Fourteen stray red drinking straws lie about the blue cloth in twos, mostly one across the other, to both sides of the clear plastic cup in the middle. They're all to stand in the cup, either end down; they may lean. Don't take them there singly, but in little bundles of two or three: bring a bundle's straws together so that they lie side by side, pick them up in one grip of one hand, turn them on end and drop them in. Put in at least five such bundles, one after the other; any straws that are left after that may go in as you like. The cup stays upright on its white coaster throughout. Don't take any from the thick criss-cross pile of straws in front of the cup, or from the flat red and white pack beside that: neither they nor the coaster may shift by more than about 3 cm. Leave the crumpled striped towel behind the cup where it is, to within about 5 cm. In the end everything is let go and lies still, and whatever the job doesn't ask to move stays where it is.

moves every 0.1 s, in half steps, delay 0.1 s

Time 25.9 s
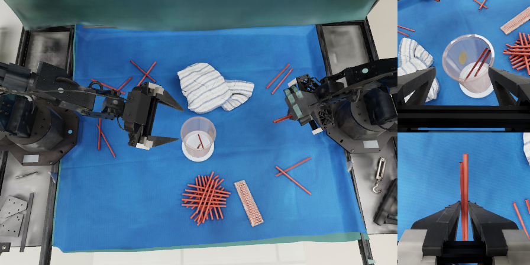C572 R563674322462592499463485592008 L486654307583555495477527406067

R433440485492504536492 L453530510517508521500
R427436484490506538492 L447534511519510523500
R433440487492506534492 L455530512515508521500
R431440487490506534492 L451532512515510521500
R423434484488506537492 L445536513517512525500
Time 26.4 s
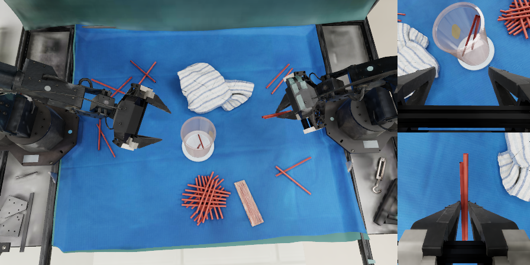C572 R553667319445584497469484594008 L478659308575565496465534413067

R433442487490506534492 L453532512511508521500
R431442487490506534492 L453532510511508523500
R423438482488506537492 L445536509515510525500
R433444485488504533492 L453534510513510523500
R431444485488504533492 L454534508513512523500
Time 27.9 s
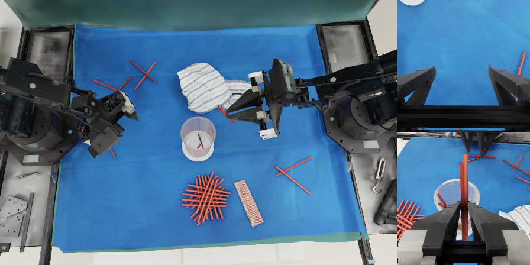C572 R514647310407535489487498599008 L451675311537593498423530443067

R423454482491500526492 L450538508505512524500
R427464482495498520492 L444544507507516528500
R427474482497498514492 L435550509506518532500
R439486487498500510492 L428556509506522536500
R456492490500500510492 L433552509504520534500
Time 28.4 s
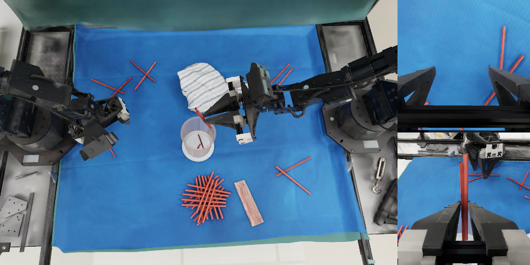C572 R501648308405530487487501599008 L441681312522598499412519456067

R470486493500498510492 L446544507503514528500
R480488493500498510492 L456536506501508524500
R488492497500500510492 L462530504499506520500
R490494500498500510492 L464528504499506518500
R494494500500500510492 L466524502499504516500
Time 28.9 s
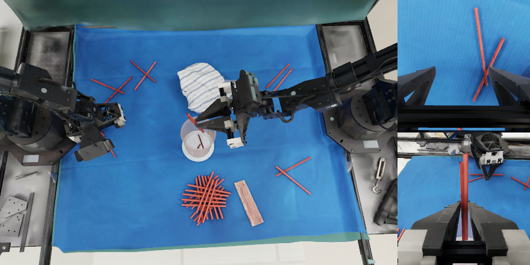C572 R499652307405528487486501599008 L435687313509600499406508466067

R496496500500500508492 L468522502499504514500
R496494500500500508492 L470522503499504514500
R496494500500500506492 L470522503499502514500
R498496500500500506492 L470520501499502514500
R496492500500500508492 L472518501499502512500
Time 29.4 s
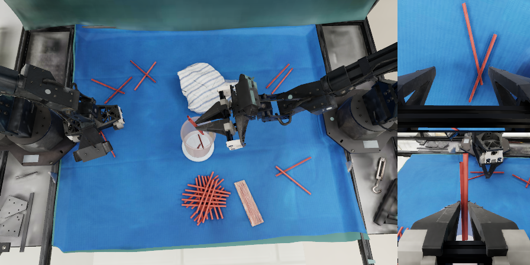C572 R499657307405528487486501599008 L433689314504600499405504469067

R496486500500500508492 L476516503500500510500
R496482500500500506492 L478514501500500510500
R494478500500500506492 L480512501500500508500
R494478498500500506492 L480510501500500508500
R494476500500500508492 L480510501500500508500
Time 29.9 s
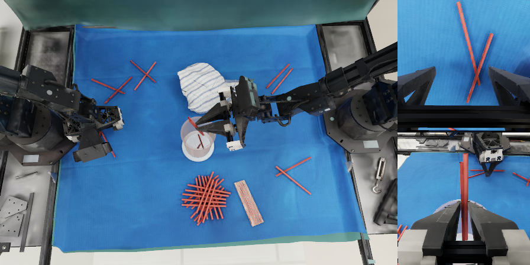C572 R499657307405528487486501599008 L431690314502600499405502470067

R494478500500500506492 L486508501500500506500
R496480498 L492504502
R496482500 L494502502
R496486500
R496492498
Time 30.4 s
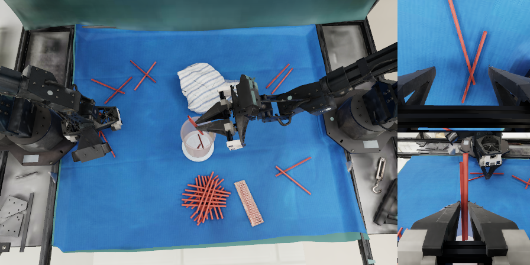C572 R499655307404526487486501599008 L430691314500600499405500470067

R498494500
hold
hold
hold
hold
R500500500500500500540 L497500516500506500480
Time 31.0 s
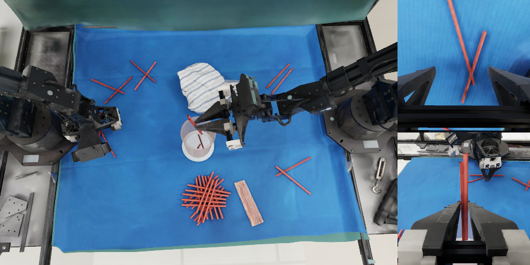C572 R499655307404526487486501599008 L430691314500600499405500470067

R500500500500500500540 L494502532500514500480
R500500500500500502540 L492504544500516500488
R500500500500500500530 L492504546500516500500
R500502500500500500517 L495502530500510500500
R502502500500500500506 L497504524500508500500
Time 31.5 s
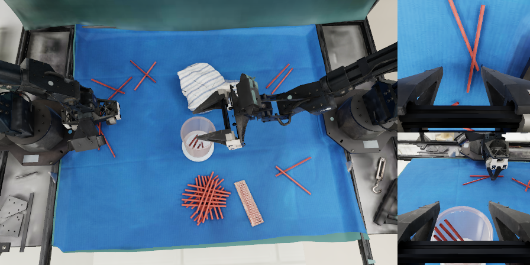C572 R498654307404525487486501599066 L428692322500600499402499481048

L495506522500510500500
L495506524500510500500
L495504522500508500500
L497504512
L498508506
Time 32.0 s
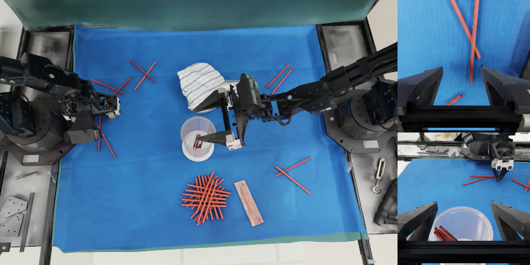C572 R498654307404525487486501599066 L427692326500600499401500489048

L498514500
L500518500
L500516500
R502504500 L500510500
hold
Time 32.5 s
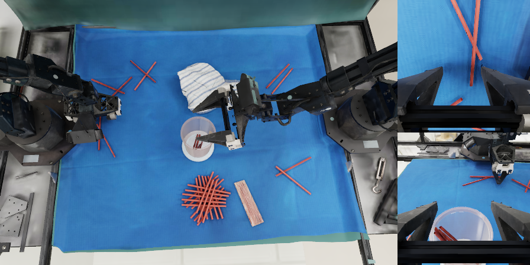C572 R498654307404525487486501599066 L428695326500600499401500489048

hold
hold
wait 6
L500500500500500500460
L500500500500500500460
L500500500500500500466
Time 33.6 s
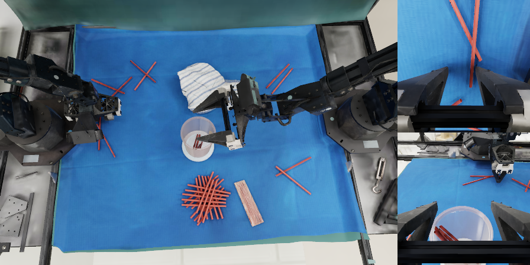C572 R499654307404525486486501599066 L427695326500600499401500489015

L500500500500500500486
hold
hold
hold
hold
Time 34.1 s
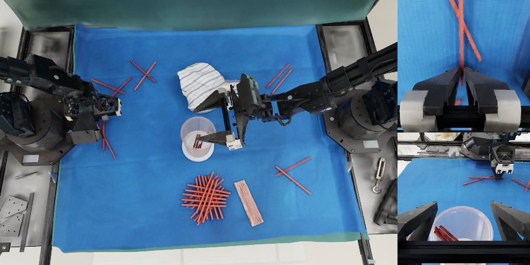C572 R499654307404525486486501599066 L427695326500600499401500489003

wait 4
L500488498500496500498
L502478496
L506480490500484500498
L515488483500472498498
L523492479502470496498
L523494477502470496498
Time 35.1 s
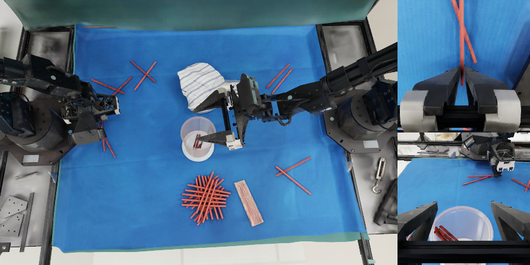C572 R499654307404525486486501599066 L427694324498600499404498473003

L523494477500470496498
L523494477500470496498
L521494483500482496498
L516498491500494496498
L516504497
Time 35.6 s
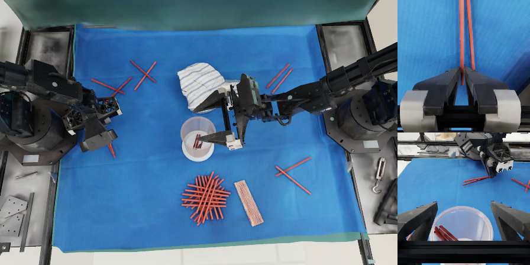C572 R499654307404525486486501599066 L428694320498600499410498455003

L514506497
L512504497
L510500496500500498540
L510498496500500498540
L510496496500500498540
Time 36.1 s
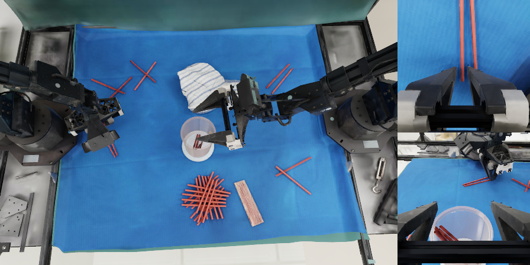C572 R499654307404525486486501599066 L429695320499600499411498455032

L510496496500502498532
L510496496500502496519
L510496498500502496508
L506498498
L506498500
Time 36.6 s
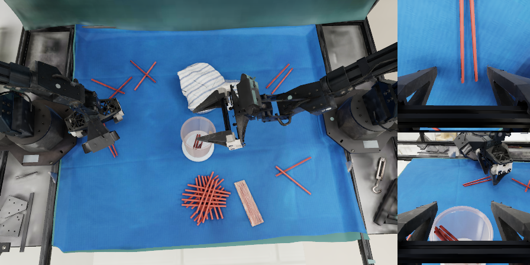C572 R499654307404525486486501599066 L429695320499600499411499455064

hold
L502504500
L500512500
L498514500
L494512500
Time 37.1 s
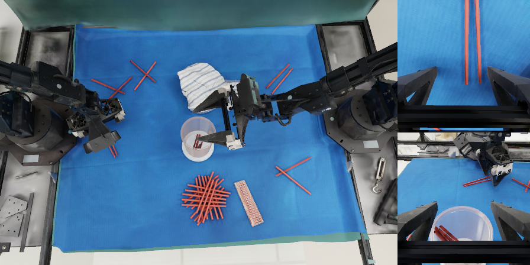C572 R499654307404525486486501599066 L431696320501600499411500455064

L494508500
L492506498
L492504500
L492504500
L492502500
L492504500500500504460
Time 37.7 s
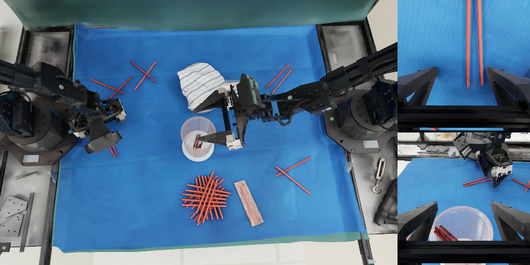C572 R499654307404525486486501599066 L431696320501600499411500455057

L492502500500500502460
L494502500500500502460
L496500500500500500469
L500500500500500500481
L500500500500500500492
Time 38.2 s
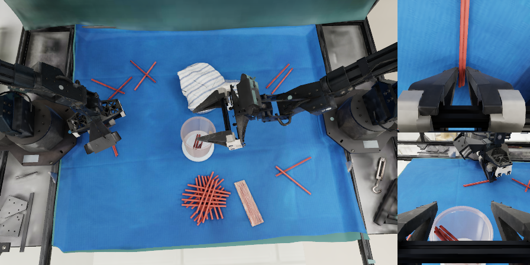C572 R499654307404525486486501599066 L430697320500600499411499455008

L500500500500500500493
L500500500500500500493
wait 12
R529500489500496500500 L508480498500496496493
R555496481500494500500 L516462497502494490493
R553490479500494502500 L518464497502494490493
R553490477496494496500 L536454496501490480493
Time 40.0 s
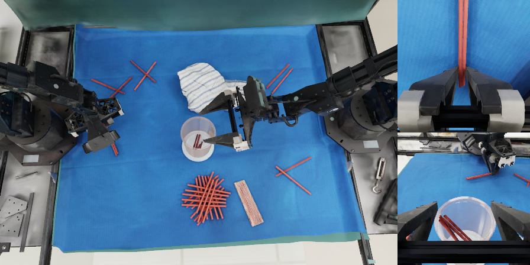C572 R505655304405526484484500599066 L430693319502600500412502453008

R557498479495494488500 L550444494501482470493
R559504481493496480500 L563436491500476464493
R553510481491496474500 L567436487498478462493
R551514482491498470500 L571438487496478460493
R551516482494500468500 L573438488494478460493
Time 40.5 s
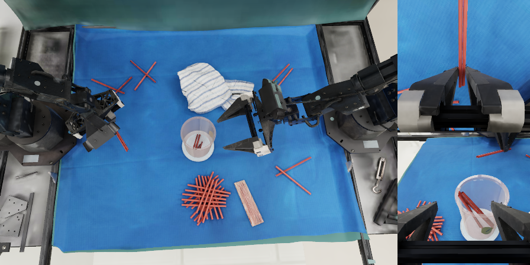C572 R518657300412542480482509598066 L441681318528596502425522437008

R549520482494500468500 L575438488492478460493
R549522482494500468500 L577440488490478459493
R547524484494500468500 L579440488488478459493
R549526482496500466500 L577440486486478461493
R547528482496502466500 L577440486484480461493
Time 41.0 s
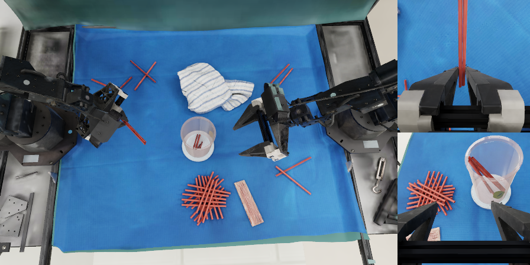C572 R527662297423561478485516598066 L453672315549587501444533424008

R545526482498502468500 L579440486484482461493
R539522482499502470500 L579442486482482459493
R537522482501500472500 L581444484480482461493
R535522484501502472500 L579446484478482461494
R535522484501504470500 L581444486476484461493
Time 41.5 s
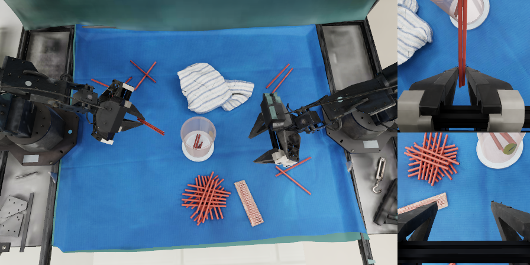C572 R539670294443579480494521598066 L469662313572570499468532411008

R535524482501504470500 L581446484476486461493
R537530482504504468500 L581448486474484461493
R535532482506504468500 L581450484474486461493
R535532484506504468500 L581452484472488463494
R535534484506504468500 L583456482474492463494
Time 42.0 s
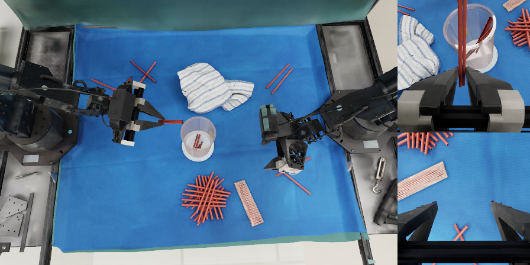C572 R548677292461591484502518598066 L482656311585552498485520403008

R535534484508504468500 L583458482474492463494
R535536484509504470500 L581468480472494463494
R533534484509504472500 L579474482472494463494
R523522487507502480500 L557476487481496473494
R519520489507502482500 L545484488489500479494
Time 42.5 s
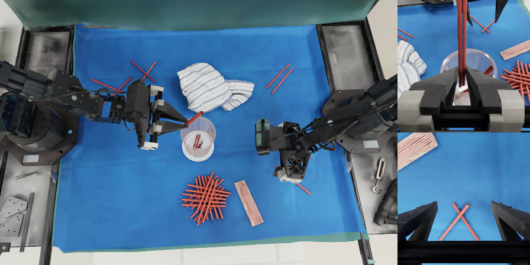C572 R556685289481598491508511599066 L496654308595532496494503400008

R519522489509504482500 L539490488493500486494
R519522489509504482500 L536494492495500486494
R510512490504502490500 L528486491497502488494
R506510492504500492500 L520488493496502490494
R506510492504500492500 L516490493498500492494
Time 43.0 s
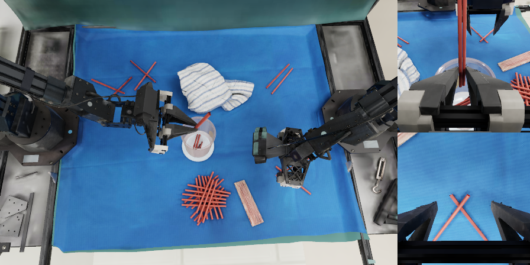C572 R560689288492600496512505599066 L500658307596528495495500400008

R508512492504502490500 L516496495498500494494
R510512492504502490500 L516492495498502492494
R508512494506502490500 L514494495500502492494
R508510492506502492500 L516492495500502492494
R504508492504500494500 L514490497500500492494
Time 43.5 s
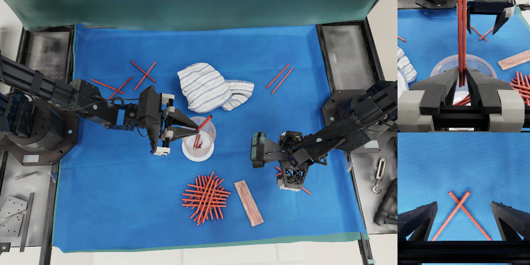C572 R562692287498600500514500599066 L501661306596528494494499400008

R500502494 L514484497498500492494
R498500496 L512480497500500492494
L510478494500502492494
R498498498 L512476495500502492494
R498498498 L512476495500502492494
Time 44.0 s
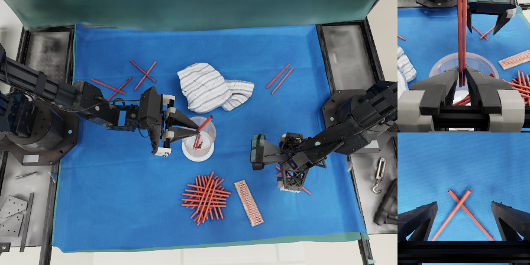C572 R563692287500600501513499599066 L501661307596527495495499400008

R498498498 L510478496500500494494
L508484496
L504486496
L502490498
L502492500
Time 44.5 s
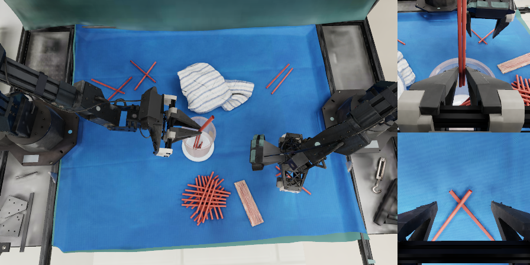C572 R562692287500600501513499599066 L502660306596526494494499400008

L502496502
L500496502
hold
hold
hold
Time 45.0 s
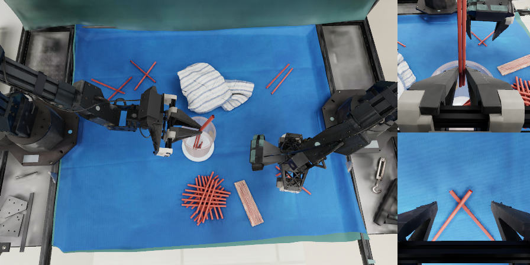C572 R562692287500600501513499599066 L503659306597525494494500400008

hold
R504506494500500500479 L500500500500500500540
R510510490500500500479 L500500502500500500540
R513510489500498500488 L500502502500500500540
R510508494 L500500500500500500532
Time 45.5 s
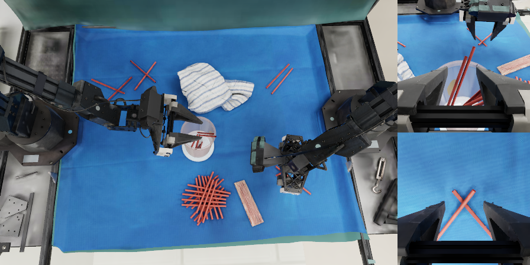C572 R563693285499600500513500599046 L503659306597525494494500400049

R508512502 L500500500500500500519
R508516504 L500500500500500500508
R508522506
R510518508
R510512508
